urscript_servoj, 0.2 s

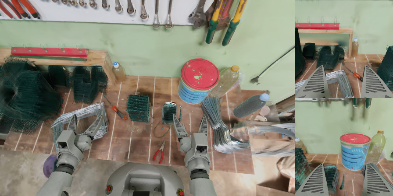R joints -67 1 -1 -102 0 -55 -1, 519 -221 195, 90 0 -43, 0 -100 0, 119. L joints 68 0 0 -102 1 55 1, 514 241 181, 90 3 -44, 2 -100 -1, 119. Base. Camera 328 -86 857, 39 7 -92, 4 -100 -6
servoj([-1.1614, 0.0147, -0.0108, -1.7844, -0.0025, -0.9638, -0.0174]) # right
rq_move(2) # right
servoj([1.1796, -0.0006, -0.0055, -1.7813, 0.0119, 0.9561, 0.0151]) # left
rq_move(3) # left
set_base([0.000, 0.000, 0.0000])

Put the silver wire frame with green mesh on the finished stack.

set_base([0.005, 0.000, 0.0000])
